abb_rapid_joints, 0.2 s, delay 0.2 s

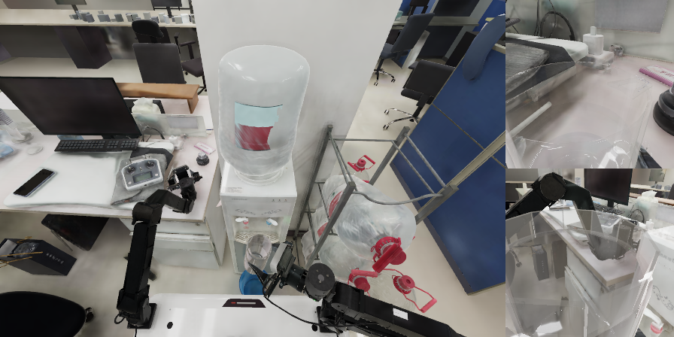R joints 69 21 14 5 9 -1, 125 -69 223, 51 86 -6, 86 -51 0, 69. L joints -8 140 76 62 -34 0, 594 317 50, 89 45 -11, 45 -89 -4, 74. Camera -105 -57 834, 69 1 -73, 2 -100 0
T_ROB_R: MoveAbsJ [69.1,21.3,13.6,5.0,9.0,-0.7], vmax, fine, tool0;
T_ROB_R: g_MoveTo 69.1;
T_ROB_L: MoveAbsJ [-8.4,139.9,75.5,61.6,-34.3,-0.4], vmax, fine, tool0;
T_ROB_L: g_MoveTo 73.7;

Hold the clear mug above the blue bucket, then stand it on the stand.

T_ROB_R: g_MoveTo 27.9;
T_ROB_L: MoveAbsJ [-9.0,122.9,53.8,69.0,-20.7,0.6], vmax, fine, tool0;
T_ROB_L: g_MoveTo 32.1;
